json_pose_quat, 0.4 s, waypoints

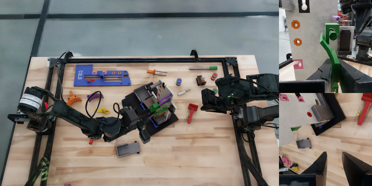R 9 -236 219, 2 58 -82, -3 -82 -58, 19. L 6 -31 202, 48 -88 -1, -88 -48 1, 8. Camera -310 11 1041, 43 1 -90, 0 -100 -1
{"right": {"position": [0.009, -0.236, 0.219], "rotation": [0.303, -0.953, 0.019, -0.005], "gripper": 0.019}, "left": {"position": [0.006, -0.031, 0.202], "rotation": [0.360, 0.614, -0.361, 0.603], "gripper": 0.008}}

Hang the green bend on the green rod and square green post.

{"right": {"position": [0.010, -0.236, 0.219], "rotation": [0.304, -0.953, 0.019, -0.005], "gripper": 0.020}, "left": {"position": [0.009, -0.037, 0.201], "rotation": [0.363, 0.614, -0.360, 0.602], "gripper": 0.000}}
